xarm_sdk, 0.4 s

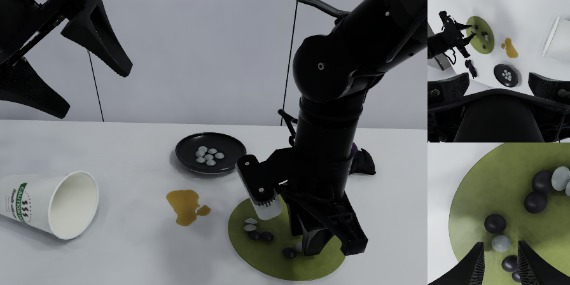R 303 -130 21, -1 0 -100, 98 21 -1, 27. L 351 124 203, 20 -59 -78, 21 81 -55, 100. Camera 10 -10 337, 86 -1 -52, 0 -100 1
right.set_servo_cartesian([303.0, -130.0, 21.4, -179.5, -0.2, 102.0])
right.set_gripper_position(229)
left.set_servo_cartesian([350.8, 124.3, 203.1, -144.7, 16.6, 176.7])
left.set_gripper_position(850)

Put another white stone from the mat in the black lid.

right.set_servo_cartesian([300.8, -131.6, 13.6, -178.7, 0.6, 103.0])
right.set_gripper_position(238)
left.set_servo_cartesian([350.8, 124.2, 203.1, -144.6, 16.7, 176.8])
